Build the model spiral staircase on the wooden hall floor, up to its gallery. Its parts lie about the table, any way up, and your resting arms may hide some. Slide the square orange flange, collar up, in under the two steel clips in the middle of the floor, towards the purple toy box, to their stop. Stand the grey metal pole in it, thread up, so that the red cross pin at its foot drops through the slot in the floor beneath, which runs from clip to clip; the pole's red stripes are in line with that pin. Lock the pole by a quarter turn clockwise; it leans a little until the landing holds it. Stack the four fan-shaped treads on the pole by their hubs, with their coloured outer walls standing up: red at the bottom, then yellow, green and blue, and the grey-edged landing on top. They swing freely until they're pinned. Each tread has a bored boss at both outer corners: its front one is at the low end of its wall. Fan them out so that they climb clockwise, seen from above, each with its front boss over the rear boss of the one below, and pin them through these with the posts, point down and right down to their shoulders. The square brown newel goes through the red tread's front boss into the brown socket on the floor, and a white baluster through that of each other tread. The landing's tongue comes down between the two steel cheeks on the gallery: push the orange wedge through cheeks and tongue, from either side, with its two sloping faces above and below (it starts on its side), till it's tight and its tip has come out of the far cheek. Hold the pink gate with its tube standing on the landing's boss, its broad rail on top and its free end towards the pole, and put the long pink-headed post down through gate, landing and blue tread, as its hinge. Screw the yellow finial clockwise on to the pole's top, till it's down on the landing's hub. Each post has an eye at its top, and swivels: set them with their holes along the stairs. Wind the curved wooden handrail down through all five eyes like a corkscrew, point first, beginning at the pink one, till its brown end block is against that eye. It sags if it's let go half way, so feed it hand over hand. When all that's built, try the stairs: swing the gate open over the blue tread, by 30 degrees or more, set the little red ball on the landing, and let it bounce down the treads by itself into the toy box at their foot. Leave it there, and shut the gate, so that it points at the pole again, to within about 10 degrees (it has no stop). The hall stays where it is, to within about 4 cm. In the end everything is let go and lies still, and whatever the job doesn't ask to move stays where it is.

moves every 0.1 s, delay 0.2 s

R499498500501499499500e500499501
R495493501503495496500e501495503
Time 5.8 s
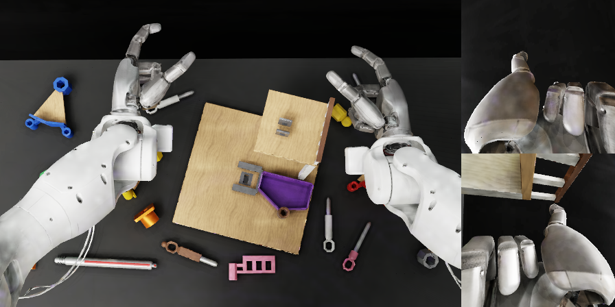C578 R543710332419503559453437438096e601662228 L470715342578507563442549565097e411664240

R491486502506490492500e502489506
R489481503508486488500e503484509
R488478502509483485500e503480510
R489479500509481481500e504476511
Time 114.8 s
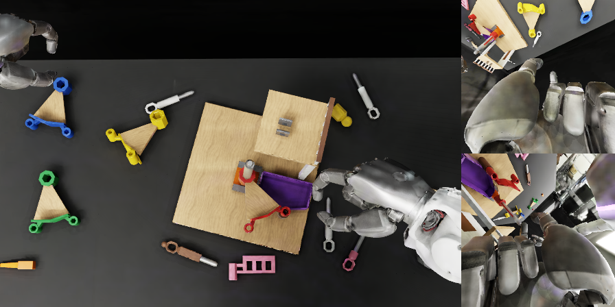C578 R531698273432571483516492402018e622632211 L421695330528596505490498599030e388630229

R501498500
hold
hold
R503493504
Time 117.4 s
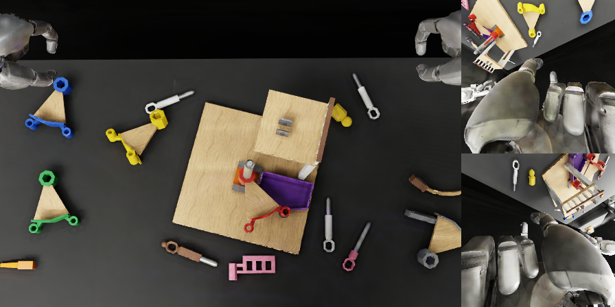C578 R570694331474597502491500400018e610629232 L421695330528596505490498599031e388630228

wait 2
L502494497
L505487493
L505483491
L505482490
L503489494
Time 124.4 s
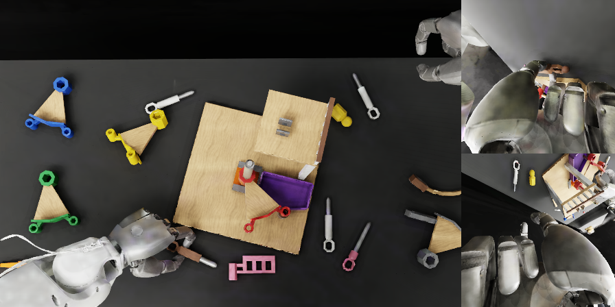C578 R571694331474597502491500400018e610629232 L471755256550585483535498594014e387664209

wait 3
L500494500
L500487500
L500470501
L500455501
L498461501
L498471501
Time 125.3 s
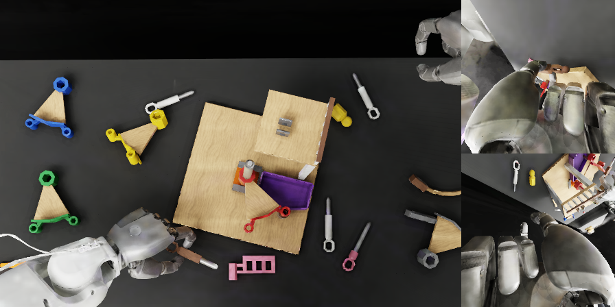C578 R571694331474597502491500400018e610629232 L471741256550585482535498594014e384658207

L499485501
L499497501
hold
hold
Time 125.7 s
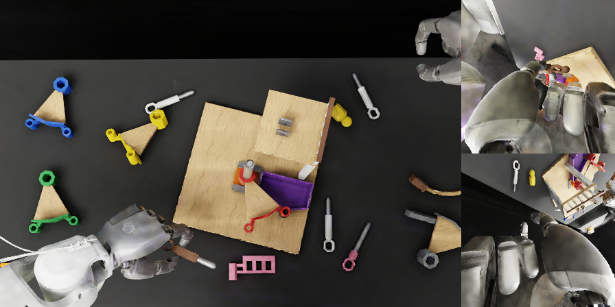C578 R571694331474597502491500400018e610629232 L471735256550585483535498594014e381654205

L501499500499499500490e500500500
L503497500498498498490e500500500
L507493501498498495490e500500501
L510490502497497493490e501501501
L513486502495495492490e501501502
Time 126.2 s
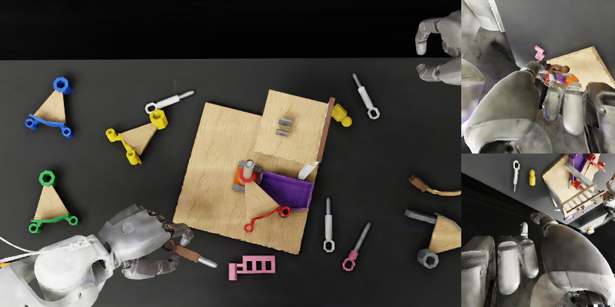C578 R571694331474597502491500400018e610629232 L472734256553583482533500595014e382654206

L516483502493494490490e501501502
L517481504493493488490e501502503
L518479505492492487490e501502503
L518477506491492486490e502502503
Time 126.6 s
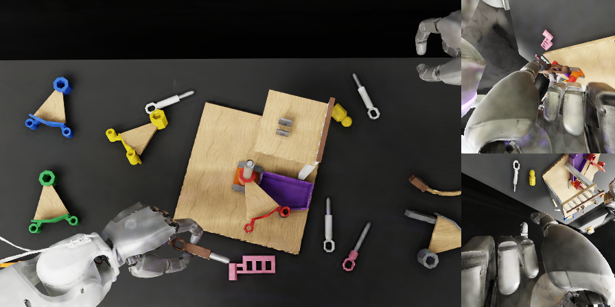C578 R571694331474597502491500400018e610629232 L479726258569569480522506597014e382654207

L517475508490491485490e502502504
L516473509489490485490e502502504
L516473510489490484490e502502504
L515473512488489484490e502503505
